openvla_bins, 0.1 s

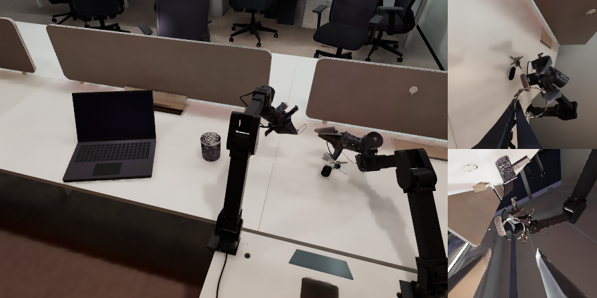R 369 -62 1172, -96 -29 1, -10 31 -95, 72. L 278 -66 1194, 79 49 36, 61 -54 -58, 2. Camera 939, 0 -73 -68

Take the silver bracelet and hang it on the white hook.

127 129 129 129 128 127 209 129 128 127 128 129 128 0
